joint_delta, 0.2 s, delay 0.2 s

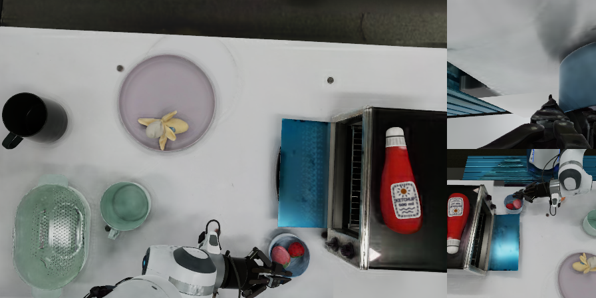R joints 39 35 -21 -155 -58 130 5, 212 -180 50, -16 -88 -45, 98 -20 5, 6. Camera 491 34 1054, 5 -4 -100, 2 -100 4

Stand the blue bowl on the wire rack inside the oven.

R504424486469499461469494
